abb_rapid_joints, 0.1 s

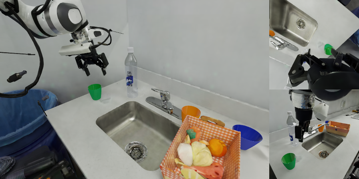R joints 7 -1 22 -127 -9 134 3, 497 250 343, 17 -4 -98, -51 85 -12, 88. Camera 193 -345 614, 60 64 -49, 72 -69 -3
MoveAbsJ [7.4,-0.6,21.5,-127.3,-9.1,133.9,3.1], vmax, fine, tool0;
g_MoveTo 87.6;

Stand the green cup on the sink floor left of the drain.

MoveAbsJ [8.6,7.6,23.0,-119.9,-7.5,133.6,-1.3], vmax, fine, tool0;
